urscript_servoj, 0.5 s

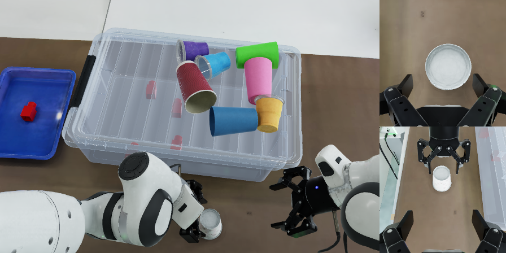R joints 36 -46 -17 -165 33 133 -86, 295 -175 184, 0 64 -77, 100 -1 0, 88. L joints -61 -2 3 -146 -48 160 79, 299 -20 44, -1 -43 -90, -100 1 0, 87. Camera -2 0 1033, 51 3 -86, 7 -100 0
servoj([0.6254, -0.8034, -0.2887, -2.8718, 0.5776, 2.3212, -1.5049]) # right
rq_move(0) # right
servoj([-1.0671, -0.0270, 0.0535, -2.5420, -0.8332, 2.7879, 1.3807]) # left
rq_move(2) # left

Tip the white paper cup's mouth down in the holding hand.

servoj([0.6282, -0.8053, -0.2887, -2.8729, 0.5776, 2.3226, -1.5049]) # right
servoj([-1.0662, -0.0550, 0.0552, -2.5547, -0.8437, 2.7738, 1.3965]) # left
rq_move(1) # left
